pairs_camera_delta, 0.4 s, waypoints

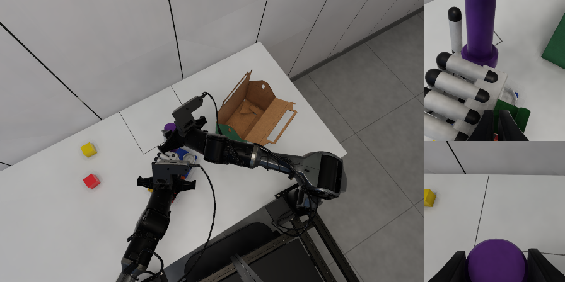R -125 -38 787, -61 -25 75, 72 -56 41, 40. L -123 84 788, 6 -48 87, 100 7 -3, 3. Camera 1038, 0 -31 -95

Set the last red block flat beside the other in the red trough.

R: position x=+18 y=+14 z=-3 rotation rx=+10.4 ry=-3.8 rz=-13.0 grip=-40 | L: position x=+4 y=+33 z=-9 rotation rx=+7.5 ry=+6.0 rz=+3.9 grip=+1
